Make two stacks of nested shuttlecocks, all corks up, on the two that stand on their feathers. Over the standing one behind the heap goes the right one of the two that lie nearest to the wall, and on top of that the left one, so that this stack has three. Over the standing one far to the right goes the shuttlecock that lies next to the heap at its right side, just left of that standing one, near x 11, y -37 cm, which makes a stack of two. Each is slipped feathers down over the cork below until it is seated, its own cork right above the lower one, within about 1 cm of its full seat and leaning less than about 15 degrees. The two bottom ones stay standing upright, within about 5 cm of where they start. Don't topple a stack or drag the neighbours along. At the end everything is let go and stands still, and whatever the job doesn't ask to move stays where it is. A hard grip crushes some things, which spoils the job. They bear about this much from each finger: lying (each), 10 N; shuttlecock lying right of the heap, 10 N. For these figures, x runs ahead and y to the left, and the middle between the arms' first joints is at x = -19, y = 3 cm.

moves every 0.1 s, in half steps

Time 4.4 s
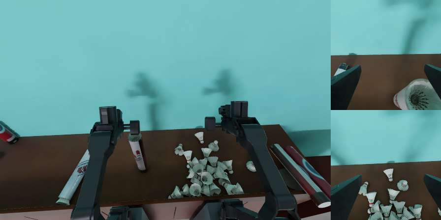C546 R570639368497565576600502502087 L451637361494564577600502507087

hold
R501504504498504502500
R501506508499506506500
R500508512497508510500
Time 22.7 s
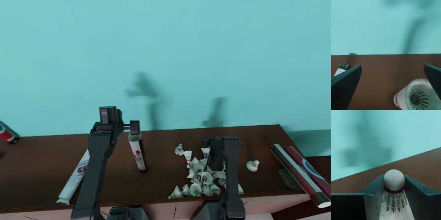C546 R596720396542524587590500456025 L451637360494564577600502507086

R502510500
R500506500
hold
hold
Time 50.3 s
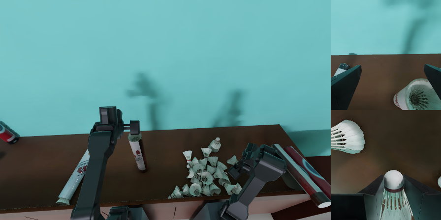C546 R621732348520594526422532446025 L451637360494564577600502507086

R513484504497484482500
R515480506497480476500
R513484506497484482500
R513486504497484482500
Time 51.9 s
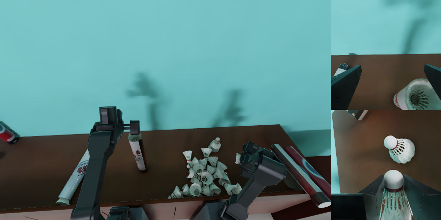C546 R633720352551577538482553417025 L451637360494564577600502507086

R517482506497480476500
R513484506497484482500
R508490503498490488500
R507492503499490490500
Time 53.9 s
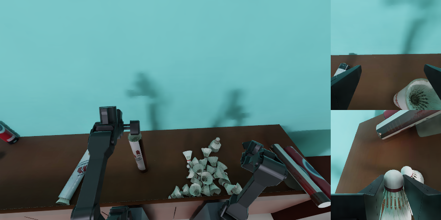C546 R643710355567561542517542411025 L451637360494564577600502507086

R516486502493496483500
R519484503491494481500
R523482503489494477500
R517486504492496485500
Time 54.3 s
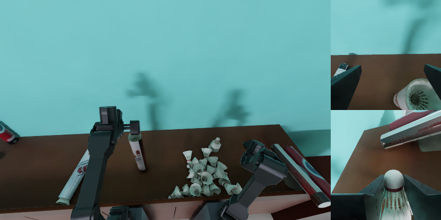C546 R647707356572555542525535410025 L451637360494564577600502507086

R519486503492494485500
R523486505491494481500
R525486504491494477500
R517488504494494485500
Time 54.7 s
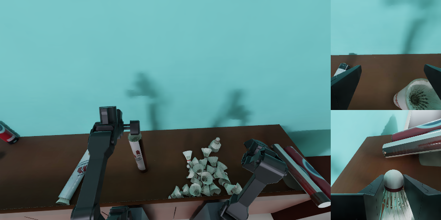C546 R652704357577547542534525409025 L451637360494564577600502507086

R519492503492494485500
R525494504491494481500
R525494506491494479500
R521504503491494481500
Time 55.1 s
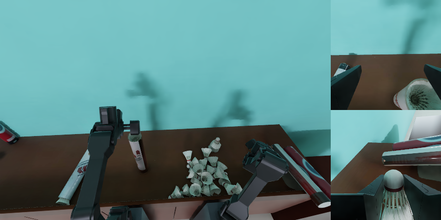C546 R656702358580541543540517410025 L451637360494564577600502507086

R516514502491494481500
R508524501493494483500
R502528498494494485500
R497530496492496487500
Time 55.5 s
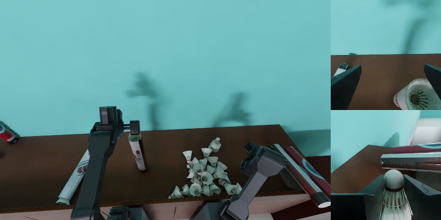C546 R658707358583533545546507411025 L451637360494564577600502507086

R498526498492496487500
R496522501494496489500
R498518498497498492500
R496518499
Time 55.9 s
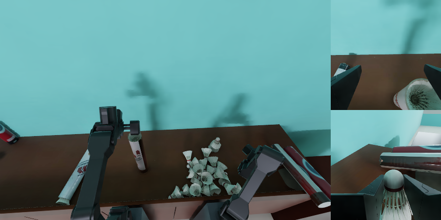C546 R658711358584529546548500412025 L451637360494564577600502507086

R496518499
R498516498
R497516496
R497514496
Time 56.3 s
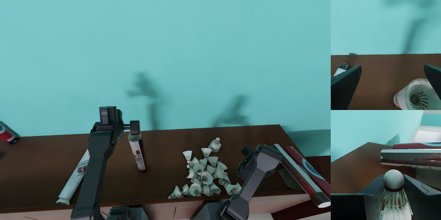C546 R657714357584529546548500412025 L451637360494564577600502507086

R496512499
R498510498
R498510500
R498510500
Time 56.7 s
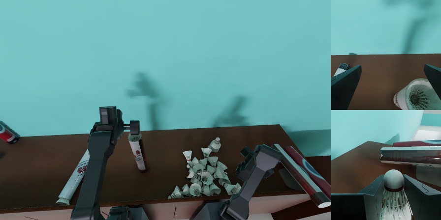C546 R656716357584529546548500412025 L451637360494564577600502507086

R498510498
R498510498
R498510498
R498510498
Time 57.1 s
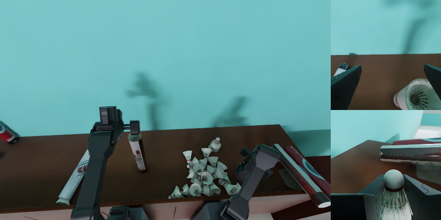C546 R656718357584529546548500412025 L451637360494564577600502507086

R498510498
R498508498
R498510498
R498508500
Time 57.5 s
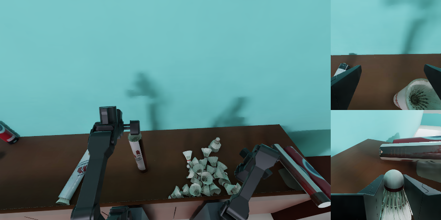C546 R656720357584529546548500412025 L451637360494564577600502507086

hold
hold
hold
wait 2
R500502498500500502515
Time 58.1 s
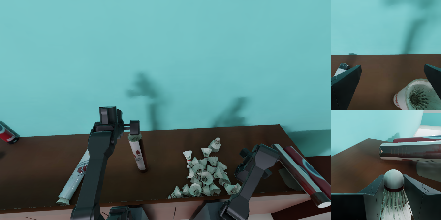C546 R656720357584529546548500412028 L451637360494564577600502507086

R500500500502500500515
R491492495497500507508
R485484492492500515500
R482478490490500518500
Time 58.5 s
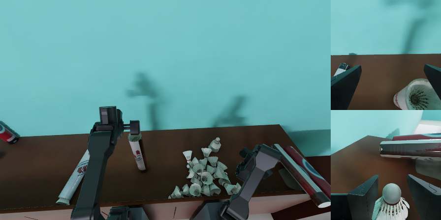C546 R654718355582536545548500412040 L451637360494564577600502507086

R482480490490498518500
R482482488491498520500
R480482489491500520500
R480480489489500520500
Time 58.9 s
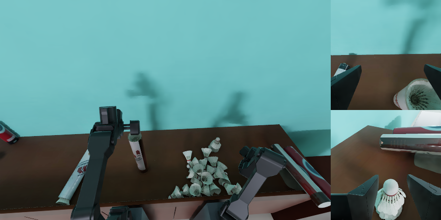C546 R651715354577547543548501412040 L451637360494564577600502507086

R485484492490500518500
R489486494492500515500
R489486494494500513500
R493490497497500507500
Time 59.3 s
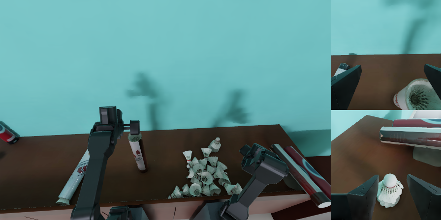C546 R648711352571558539548500412040 L451637360494564577600502507086

R496498499
hold
hold
hold
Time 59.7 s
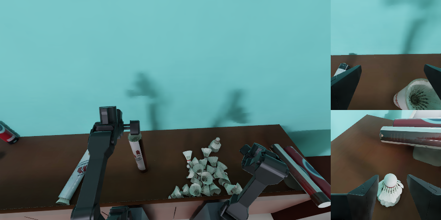C546 R647711352571559539548501412040 L451637360494564577600502507086

hold
hold
hold
hold
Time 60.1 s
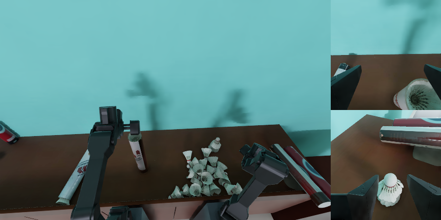C546 R647711352571559539548501412040 L451637360494564577600502507086

hold
hold
hold
hold
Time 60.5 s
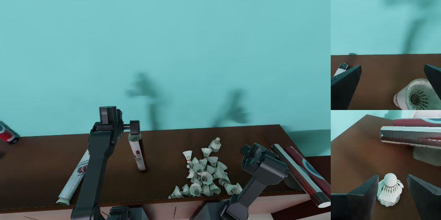C546 R647711352571559539548501412040 L451637360494564577600502507086

hold
hold
hold
hold
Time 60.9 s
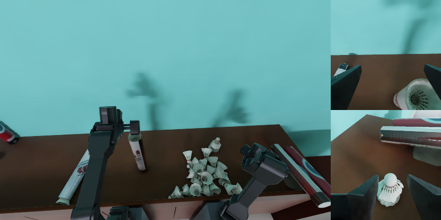C546 R647711352571559539548501412040 L451637360494564577600502507086

done
